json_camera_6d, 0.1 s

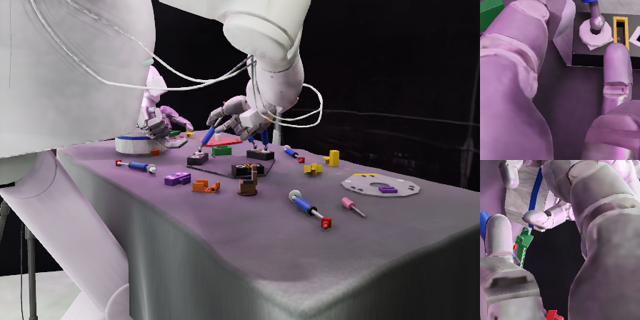R -63 -84 1073, -87 44 22, -39 -35 -85, 35, tips -52 -75 197, -49 -117 196, -27 -78 95, -8 -80 90, 11 -87 79. L -146 -71 1181, 94 26 -23, -34 77 -53, 29, tips -50 76 193, -49 114 193, -30 81 94, -8 84 90, 10 90 79. Camera 267, 0 -98 -22
{"right": {"position": [-0.063, -0.084, 1.073], "rotation": [0.295, 0.829, -0.476, -0.388, -0.351, -0.852], "gripper": 0.035, "thumb": [-0.052, -0.075, 0.197], "index": [-0.049, -0.117, 0.196], "middle": [-0.027, -0.078, 0.095], "ring": [-0.008, -0.080, 0.090], "little": [0.011, -0.087, 0.079]}, "left": {"position": [-0.146, -0.071, 1.181], "rotation": [-0.041, -0.580, -0.814, -0.344, 0.773, -0.533], "gripper": 0.029, "thumb": [-0.050, 0.076, 0.193], "index": [-0.049, 0.114, 0.193], "middle": [-0.030, 0.081, 0.094], "ring": [-0.008, 0.084, 0.090], "little": [0.010, 0.090, 0.079]}}

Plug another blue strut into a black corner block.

{"right": {"position": [-0.063, -0.084, 1.073], "rotation": [0.294, 0.829, -0.476, -0.389, -0.351, -0.852], "gripper": 0.038, "thumb": [-0.052, -0.075, 0.197], "index": [-0.049, -0.117, 0.196], "middle": [-0.027, -0.078, 0.095], "ring": [-0.008, -0.080, 0.090], "little": [0.011, -0.087, 0.079]}, "left": {"position": [-0.167, -0.061, 1.163], "rotation": [0.061, -0.661, -0.748, -0.388, 0.675, -0.628], "gripper": 0.032, "thumb": [-0.050, 0.076, 0.193], "index": [-0.049, 0.114, 0.193], "middle": [-0.030, 0.081, 0.094], "ring": [-0.008, 0.084, 0.090], "little": [0.010, 0.090, 0.079]}}
